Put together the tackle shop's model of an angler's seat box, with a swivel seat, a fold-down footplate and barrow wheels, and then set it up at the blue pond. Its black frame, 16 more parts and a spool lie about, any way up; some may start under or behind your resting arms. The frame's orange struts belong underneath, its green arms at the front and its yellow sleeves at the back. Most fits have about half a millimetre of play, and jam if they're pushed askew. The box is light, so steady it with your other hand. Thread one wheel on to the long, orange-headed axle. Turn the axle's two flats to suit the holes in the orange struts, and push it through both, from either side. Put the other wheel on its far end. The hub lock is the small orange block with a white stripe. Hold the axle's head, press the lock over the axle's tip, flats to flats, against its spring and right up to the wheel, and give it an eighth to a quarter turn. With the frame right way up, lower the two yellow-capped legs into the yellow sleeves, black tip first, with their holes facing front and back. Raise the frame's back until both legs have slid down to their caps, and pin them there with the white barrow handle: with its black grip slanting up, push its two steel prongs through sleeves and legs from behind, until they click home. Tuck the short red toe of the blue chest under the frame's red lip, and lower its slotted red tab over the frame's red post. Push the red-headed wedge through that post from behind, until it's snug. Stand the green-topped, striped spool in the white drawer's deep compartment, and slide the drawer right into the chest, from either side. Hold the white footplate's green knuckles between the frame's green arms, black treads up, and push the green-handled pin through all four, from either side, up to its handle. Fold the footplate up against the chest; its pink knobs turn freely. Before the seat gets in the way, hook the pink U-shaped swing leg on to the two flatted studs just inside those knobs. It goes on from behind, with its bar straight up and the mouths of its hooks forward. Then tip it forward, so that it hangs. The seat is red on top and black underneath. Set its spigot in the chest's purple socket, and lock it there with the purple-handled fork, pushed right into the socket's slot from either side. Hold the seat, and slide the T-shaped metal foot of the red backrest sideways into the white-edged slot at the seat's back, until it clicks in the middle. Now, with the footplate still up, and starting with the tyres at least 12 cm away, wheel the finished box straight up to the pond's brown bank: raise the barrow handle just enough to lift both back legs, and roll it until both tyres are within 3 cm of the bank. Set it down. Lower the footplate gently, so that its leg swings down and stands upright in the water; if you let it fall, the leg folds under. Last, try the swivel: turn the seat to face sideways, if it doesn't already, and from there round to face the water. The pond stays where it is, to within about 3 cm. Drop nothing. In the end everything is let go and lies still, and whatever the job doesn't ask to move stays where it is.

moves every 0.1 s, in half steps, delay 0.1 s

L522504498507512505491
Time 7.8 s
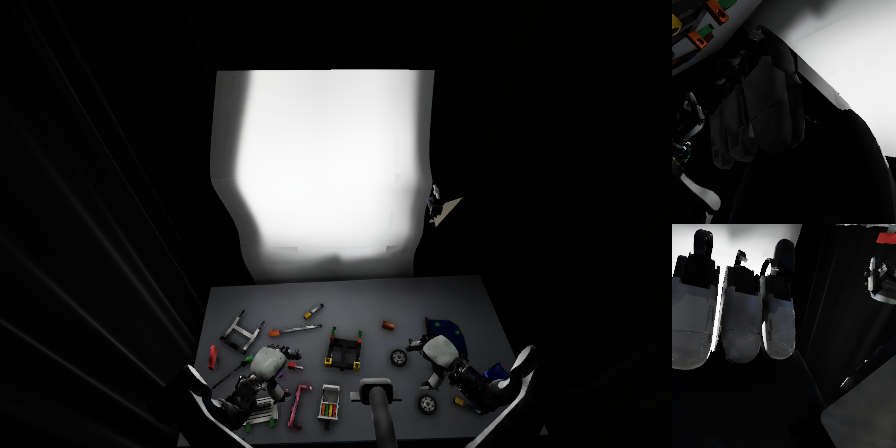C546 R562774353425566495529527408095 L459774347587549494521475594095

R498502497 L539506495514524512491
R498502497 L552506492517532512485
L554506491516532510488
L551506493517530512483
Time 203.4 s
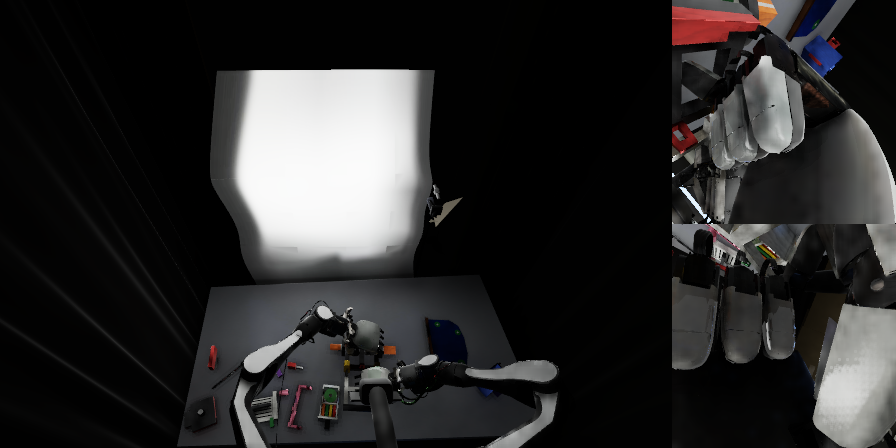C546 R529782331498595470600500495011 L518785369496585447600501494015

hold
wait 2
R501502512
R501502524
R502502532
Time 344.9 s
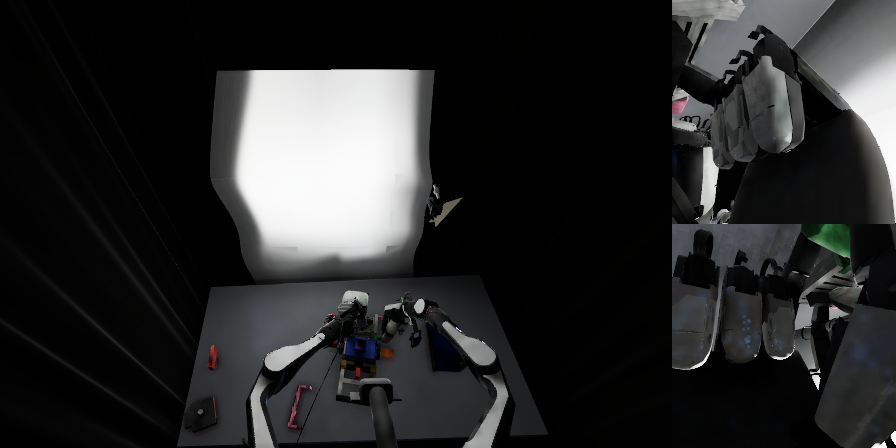C546 R540790385427550453503434425023 L522790403570570485510511599007

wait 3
R525474503502502499500
R552450507506502498500
R554452539515510496500
R541468565520516497500
R520484561518512496500
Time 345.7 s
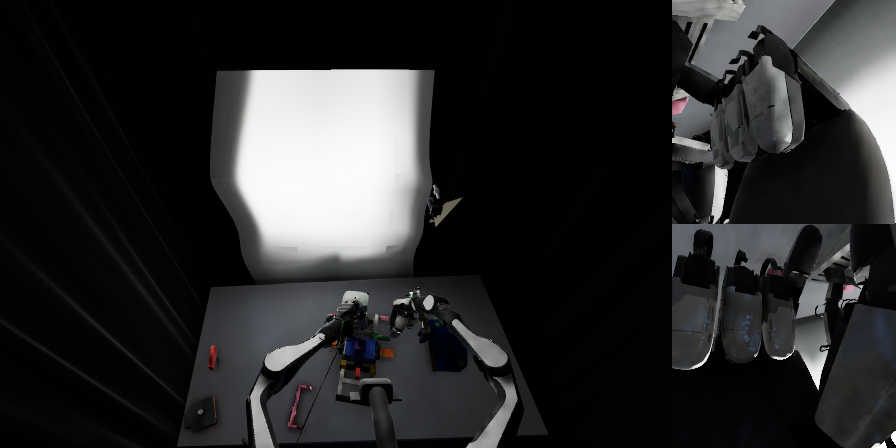C546 R549784390427555460498439421023 L522790403570570485510511599007

R503494556516510498506
R495500552516510498506
R494502551514510499506
R494500541512506499505
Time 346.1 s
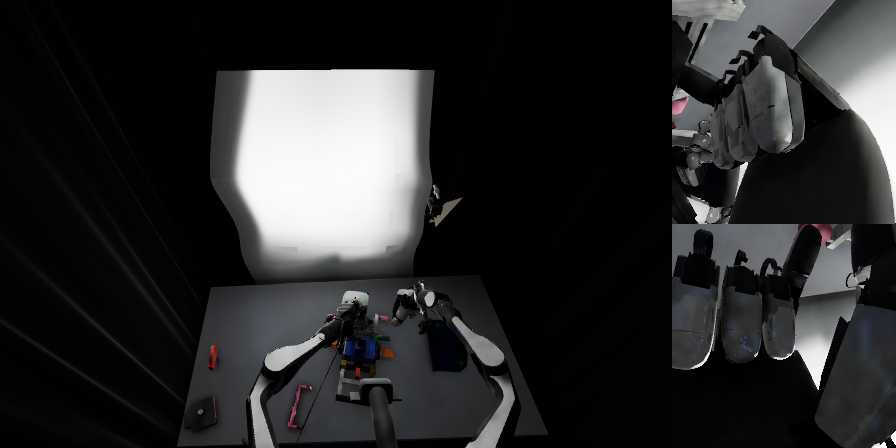C546 R551783400425560471490448415024 L522790403570570485510511599007

R494500525506504498505
R490506516
R486512511503500500500
R485514510
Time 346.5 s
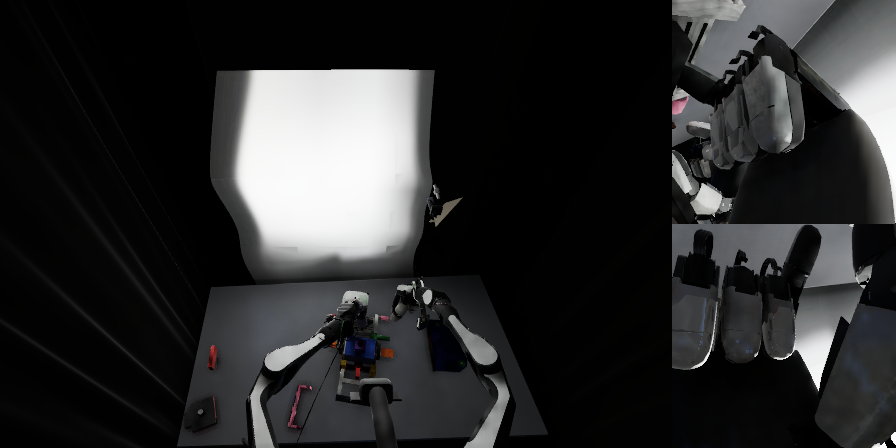C546 R551783405425562476487452413025 L522790403570570485510511599007

R486516508503502500500
R488514507
R491514507
R491514507502500499500
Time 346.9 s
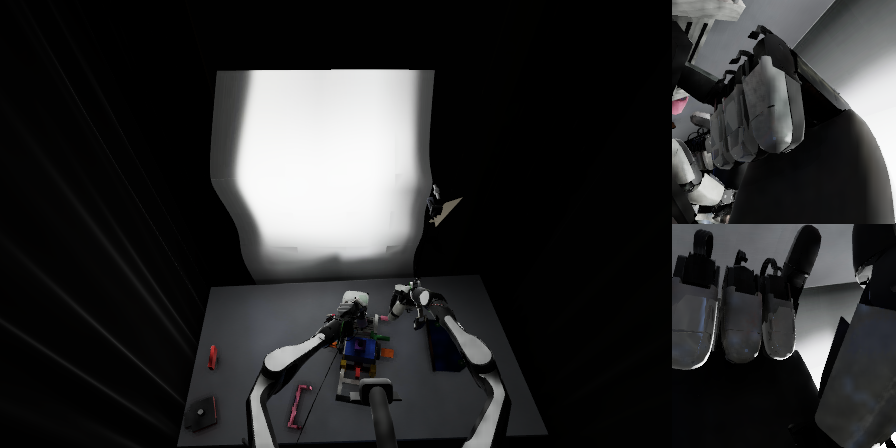C546 R549786407425562478487453413025 L522790403570570485510511599007

R491510505
R491506502
R494502499
hold
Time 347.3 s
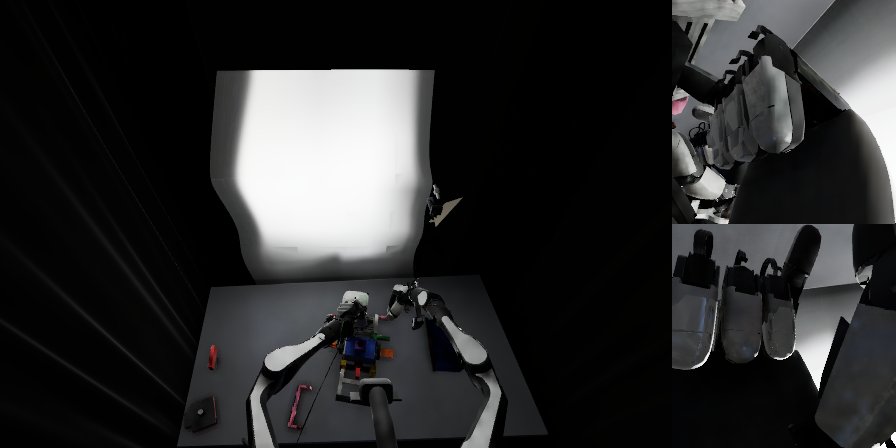C546 R548787408425563479486454412025 L522790403570570485510511599007

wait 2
R490510497
R486518496
R482522494
R482520494
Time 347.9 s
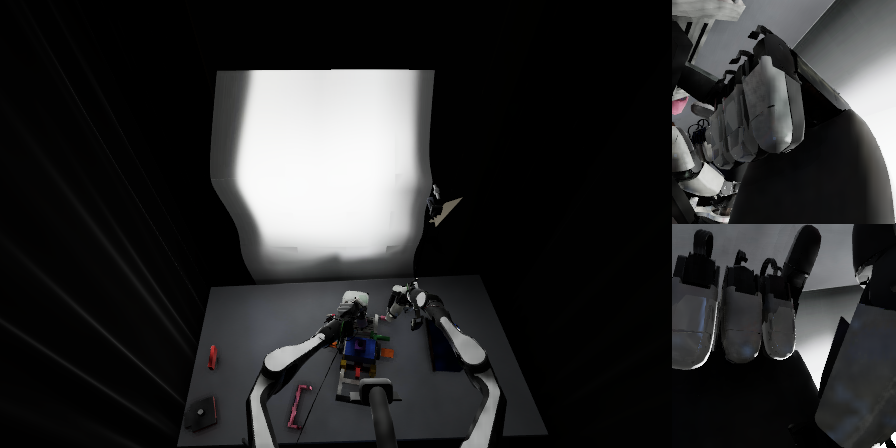C546 R547789407426563479486454412025 L522790403570570485510511599007

R488516497
R490514497
R490514497
R490514497
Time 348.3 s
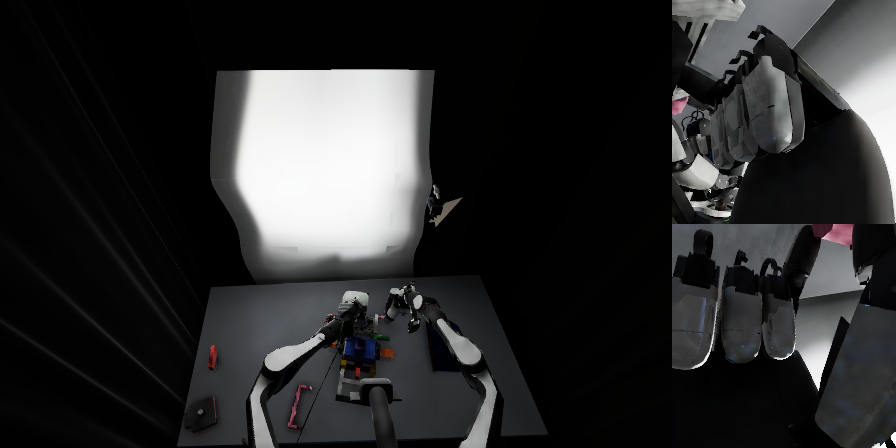C546 R545792407425563479486454412025 L522790403570570485510511599007

R490510497
R496506498
hold
hold
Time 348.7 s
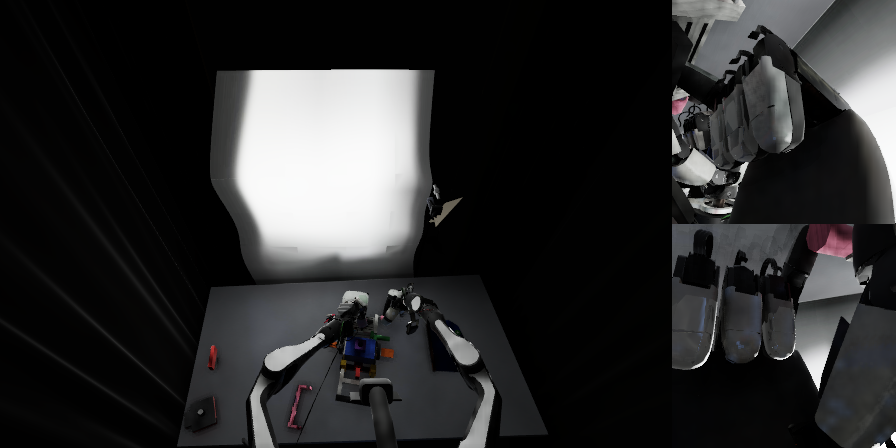C546 R544793406425563479486454412025 L522790403570570485510511599007

hold
R500500500500500500473
R500500500500500500473
R500500500500500500485
R500500500500500500490
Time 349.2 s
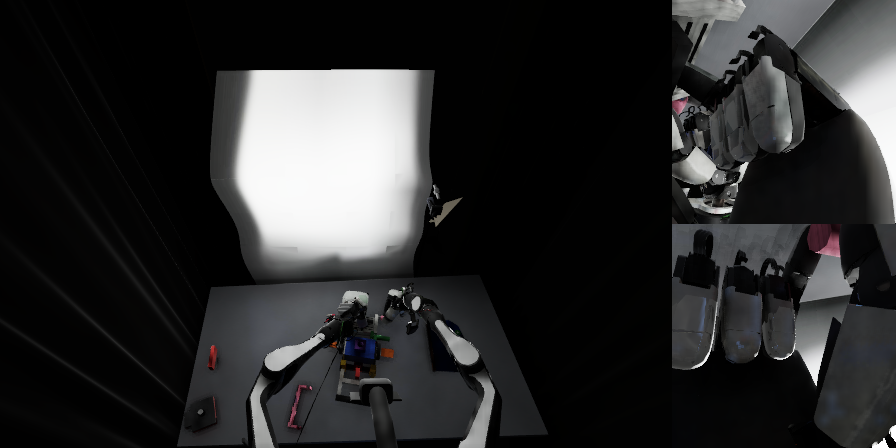C546 R544794406425563479486454412015 L522790403570570485510511599007

R500500500500500500490
R500500500500500500490
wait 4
L500500500500500500516
L500500500500500500516
L500500500500500500512
L500500500500500500507
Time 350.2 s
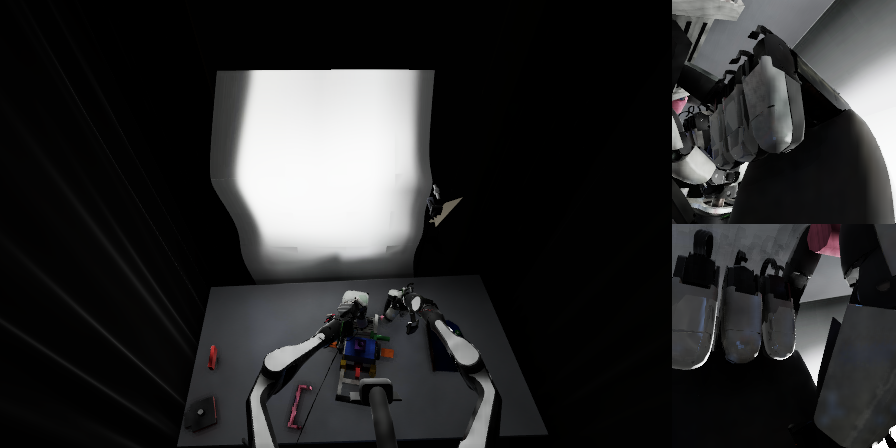C546 R544794406425563479486454412014 L522790403570570485510511599010

L500500500500500500506
L500502500500500500505
L500500500500500500505
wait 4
L489474499502500503500
L475446497505500503500
L467426500507500502500
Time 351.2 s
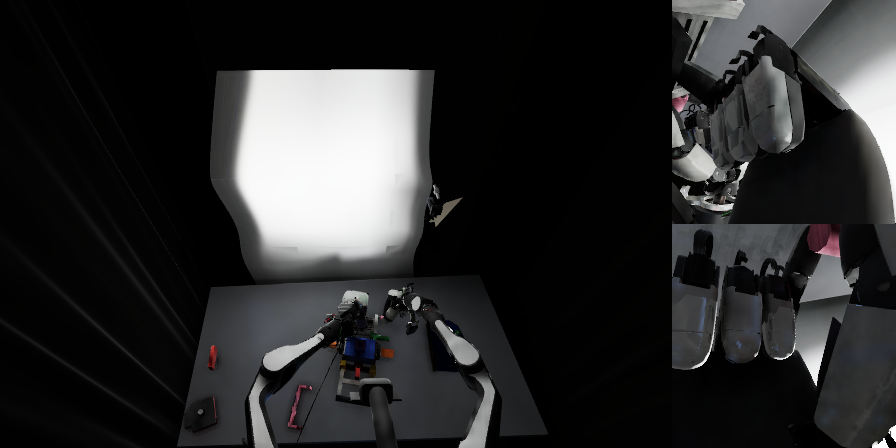C546 R543794406425562478486453413014 L521787402569571485510511599013

L472446504
L471454492508500504500
L471450477512504509500
L473436473516506510500
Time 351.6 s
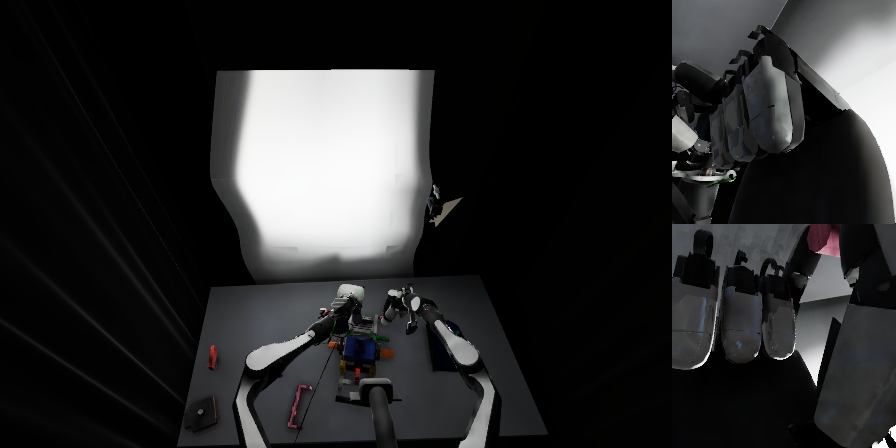C546 R543794406425563478486454413014 L516777401567573488511506599013

R500484500494502502490 L464440467516504510505
R498470501488502501490 L450458456513504513505
R500458503487500503490 L443470448511502514505
R497458500487498503490 L441482445511502517505
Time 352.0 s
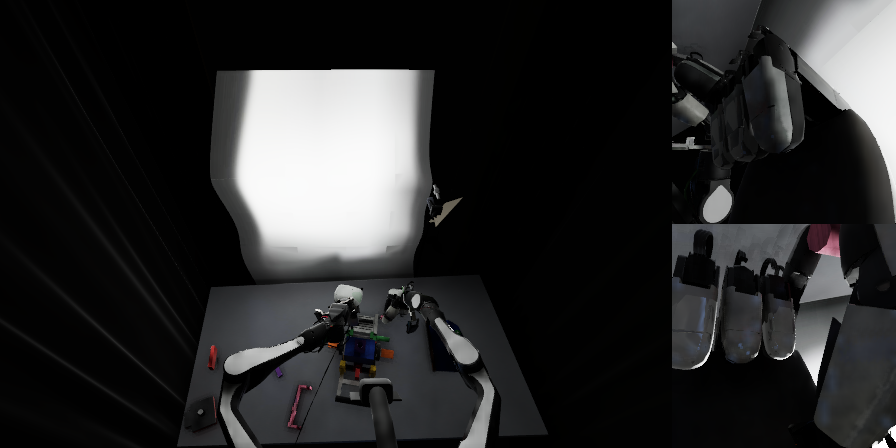C546 R543791406425561476486449415014 L511766394562578493515497599013

R496460495487500503490 L443490443509502518505
R498460494487500503490 L443496441506500518505
R498474497491500502490 L462498461504500512505
R498474494490500503490 L461500464504500512505
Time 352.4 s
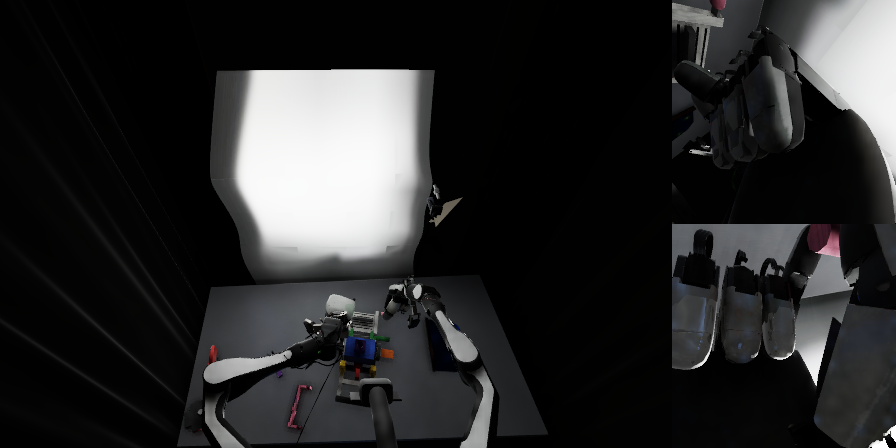C546 R543784405424558471487442419014 L501764383553585497516494598014

R499470488487500503490 L454500455507500515505
R498464484487500503490 L447500440506500518505
R497476490491500502490 L465500462504498512505
R497476487491500502490 L464498464504498512505
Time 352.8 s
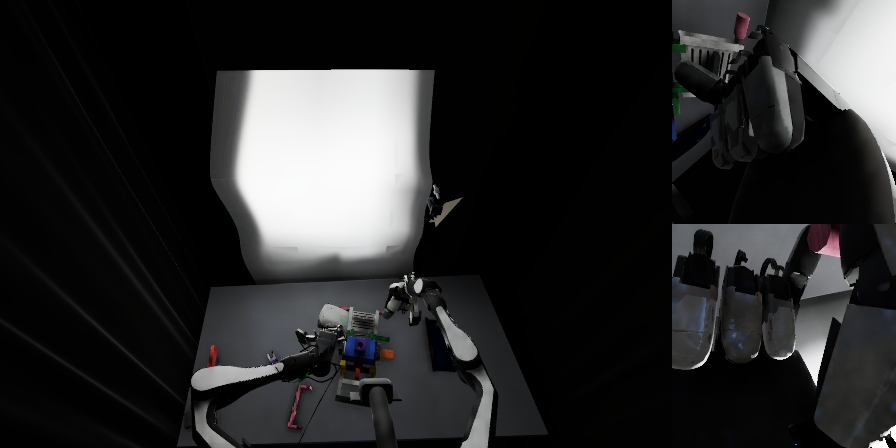C546 R543779403423555467487436424014 L494764374545589500518492598015

R497474480490500503490 L454498455507498515505
R496468475487500503490 L447500440506500518500
R498478484491500502490 L465500462504500512500
R496480482491498502490 L464502464503498513500
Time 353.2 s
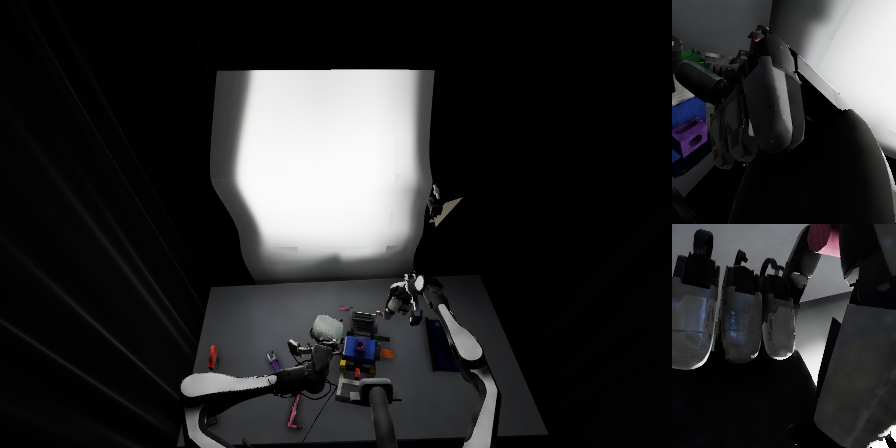C546 R543775400422551463488431429014 L486764366536593503518490598015

R496478475490498503490 L457504455504498518500
R494474469485500504490 L450508440502500519500
R494478467485500504490 L453522443501500520500
R494480464485500504490 L453534448499500524500
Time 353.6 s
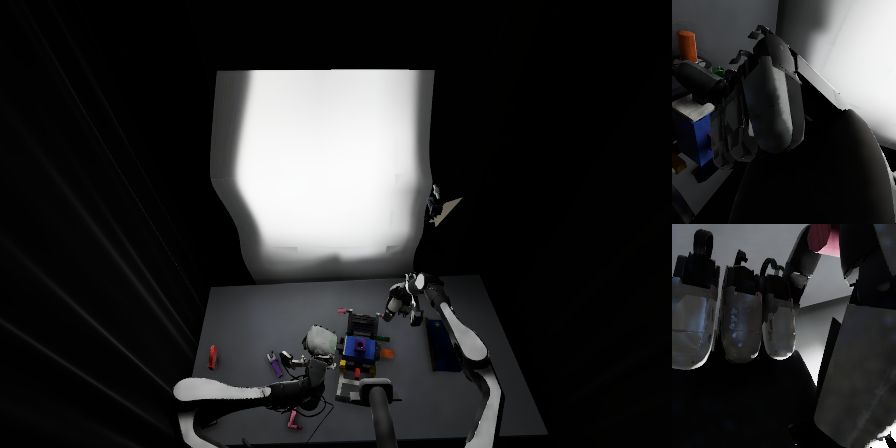C546 R542772395422547460489425434014 L479766357526597505519490598015

R496482462485498504490 L460540450497500525500
R495488461484498502490 L472552461496500524500
R495492461486498501490 L482564471497502522500
R495494461486498501490 L487570474496502521500
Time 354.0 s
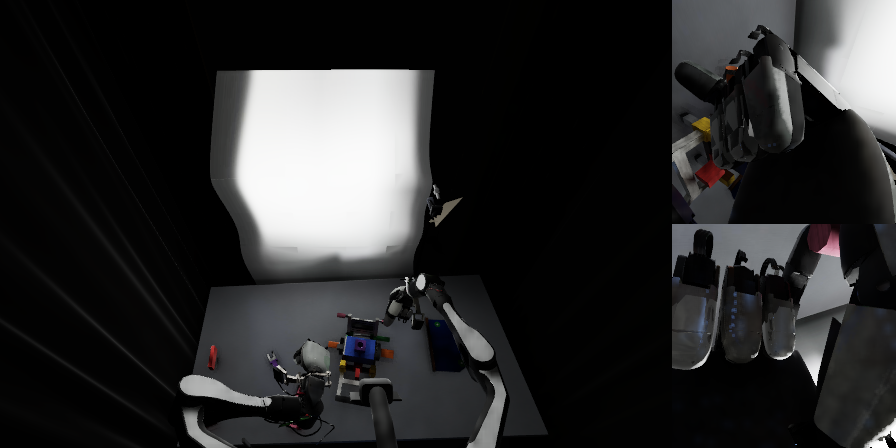C546 R541769389421542455490419442014 L470774349509600504519495598015

R496496472491498502490 L493546485498502514500
R497500474491500502490 L499540493499502508500
R497500474490500503490 L500542497501500507500
R497502474488500501490 L496546495499498508500
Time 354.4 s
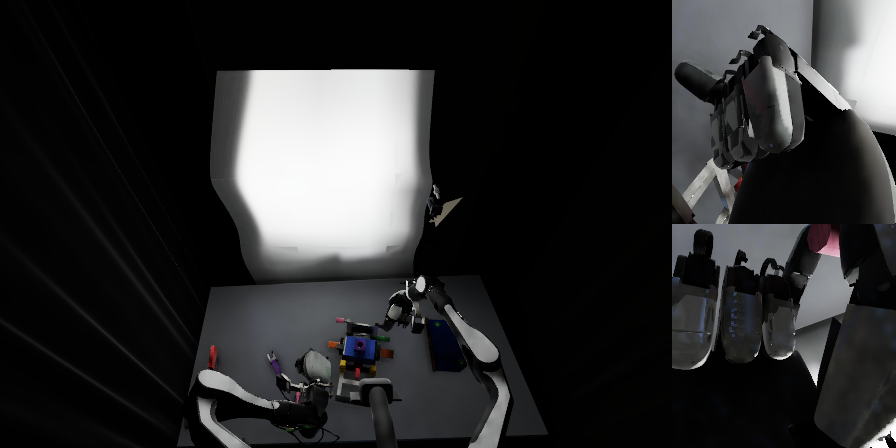C546 R540769384421538453491416447014 L469784346500600503521497598015

R497502477490500500490 L499542493498500507500
R498500481493500501490 L502530496
R497502480493498501490 L502516499
R497504480493498501490 L502504499
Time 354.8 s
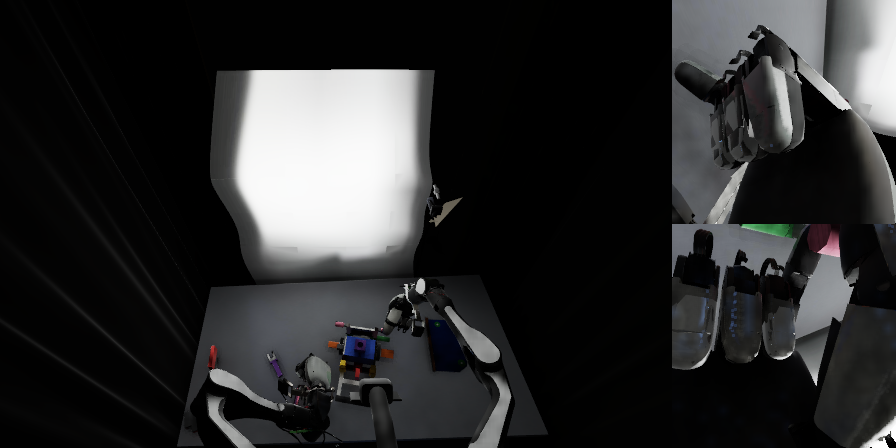C546 R539769380420535451492413452014 L468791345496600501520500598015

R497506480493500501490
R498506481494500502490
R499506483494500502490
R498506484493500501490
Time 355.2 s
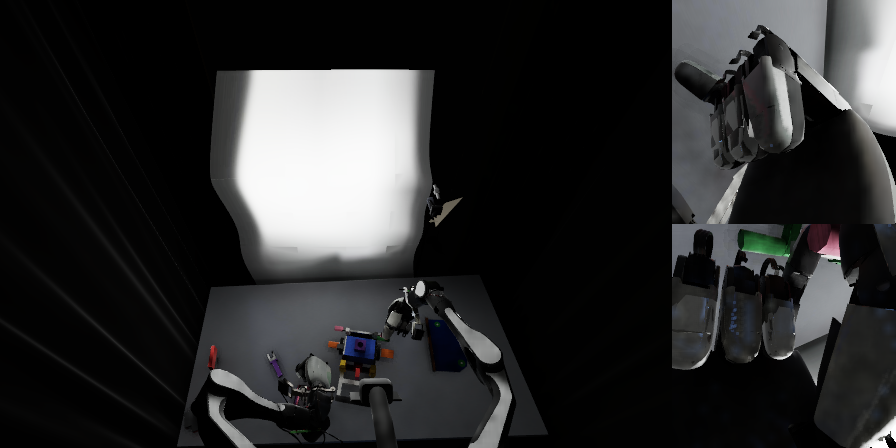C546 R539770377420532449493411455014 L468791345496600502520499598015

R497504487
R498502491
R499500496
hold
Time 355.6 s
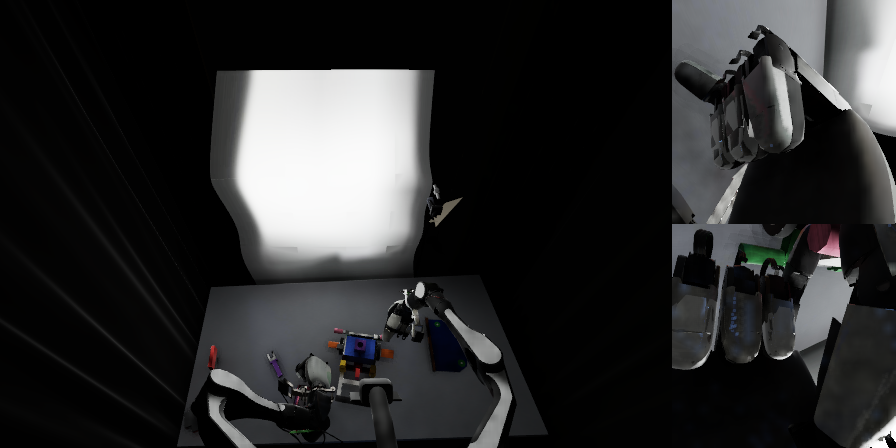C546 R538770375420531448493410457014 L468791345496600502520499598015

hold
R500500497498500501519 L500514500
R499500498498500501519 L500522500
R502500499500500500515 L500526500
R500500500500500500509 L500522500
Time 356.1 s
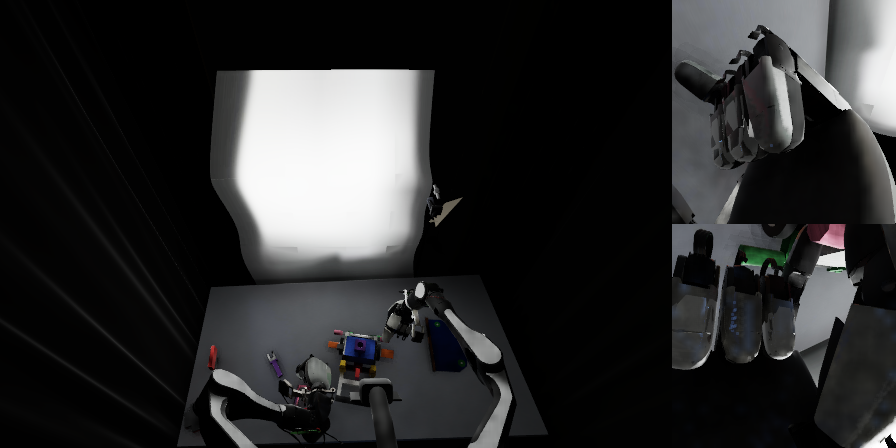C546 R538771375420530448493410458019 L468793345496600502520499598015

R500500500500500500506 L500516500
R500500500500500500505 L500516500
R500500500500500500505 L500516500
R500500500500500500505 L500516500
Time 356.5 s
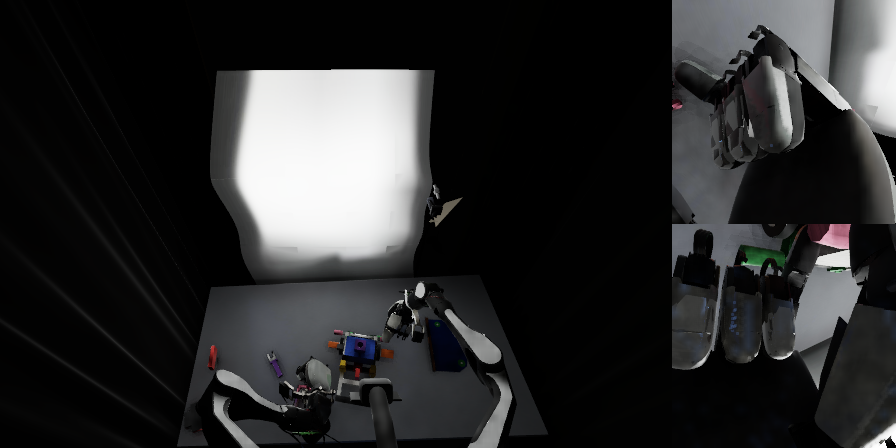C546 R538770375420530448493410458022 L468796345496600502520499598015

L500512500
L500508500
L499506498
L499506498
